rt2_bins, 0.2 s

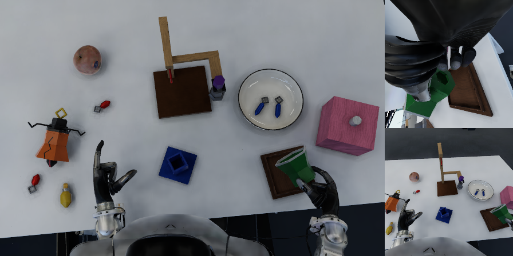R 172 -318 89, 69 67 -27, -52 72 46, 53, tips -16 -64 139, -16 -131 135, 0 -77 86, 15 -79 83, 27 -83 74. L 217 131 113, 69 -70 17, 72 69 -8, 90, tips -10 46 135, -15 156 122, 6 81 79, 21 83 75, 35 84 71. Camera 69 -38 956, 26 0 -97, -1 -100 0

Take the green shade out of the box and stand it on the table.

0 139 152 153 115 99 149 142 128 128 128 128 128 128 128 128 128 128 128 128 128 128 128 128 128 128 128 128 128 0 128 128 128 128 128 128 128 128 128 128 128 128 128 128 128
